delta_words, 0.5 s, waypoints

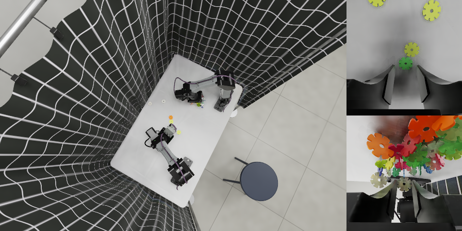R 220 1334 405, 37 93 1, 6 -4 100, 30. L -49 1351 120, 33 87 37, 75 -1 -66, 44. Camera 1385, 1 98 21, 100 -1 0

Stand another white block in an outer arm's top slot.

R left 2 down 3 tipaway 0 close 30 L right 0 tipaway 0 open 1
